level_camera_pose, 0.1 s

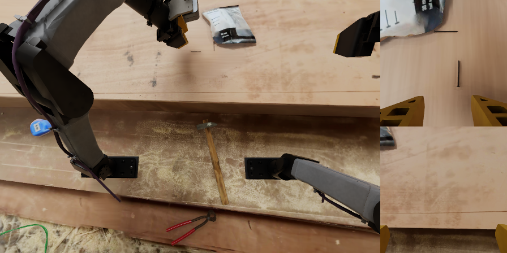R 356 268 217, 1 88 47, 100 -1 -1, 93. L -23 408 368, 63 77 6, 4 4 -100, 37. Camera 616, -1 98 17, 100 1 0
R589567304501588547600499499093 L494602342563577506504504400037

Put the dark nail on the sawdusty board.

L496602339563578499500498400036
